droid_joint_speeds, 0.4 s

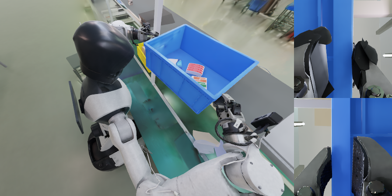R joints -101 7 145 -80 90 35 62, 415 -373 712, 57 82 2, 3 0 -100, 16. L joints 91 17 -137 -127 -126 15 5, 401 113 712, 72 -70 2, -3 0 100, 16. Camera 50 -426 1054, 25 46 -85, 88 -47 0

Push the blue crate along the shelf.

[-0.04, 0.06, -0.02, 0.07, 0.03, -0.05, 0.03, 1.00, 0.05, 0.06, 0.01, 0.06, 0.01, -0.06, -0.04, 1.00]
